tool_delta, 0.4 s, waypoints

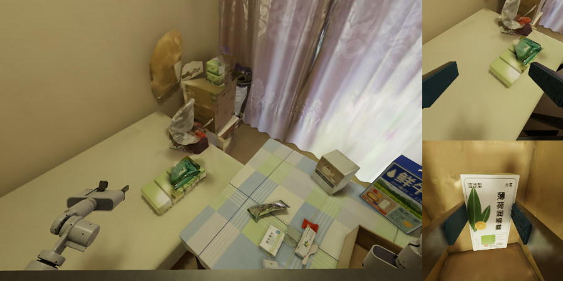R 590 864 126, 9 98 -18, 74 -18 -64, 51. L -422 761 471, -1 65 76, 100 4 -1, 94. Base. Camera 949, 0 71 71, 100 0 0

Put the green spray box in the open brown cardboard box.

R453521546493493494497 L500500500500500500500 B500500497
